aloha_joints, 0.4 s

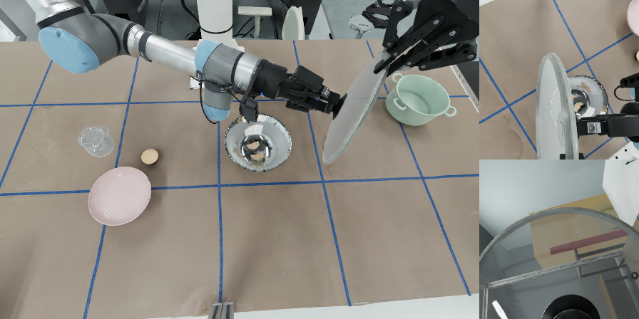R joints 29 -22 56 5 80 123, 561 251 427, 50 86 2, -20 14 -97, 45. L joints -80 -150 -100 -25 -148 21, 586 288 548, -13 -20 -97, -49 -84 24, 13. Camera 857 24 807, -41 6 -91, 6 100 3
[-1.398, -2.614, -1.739, -0.429, -2.580, 0.362, 0.15, 0.502, -0.391, 0.982, 0.089, 1.403, 2.144, 0.51]

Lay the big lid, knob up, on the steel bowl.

[-1.398, -2.614, -1.739, -0.430, -2.580, 0.362, 0.46, 0.503, -0.391, 0.982, 0.089, 1.404, 2.145, 0.06]
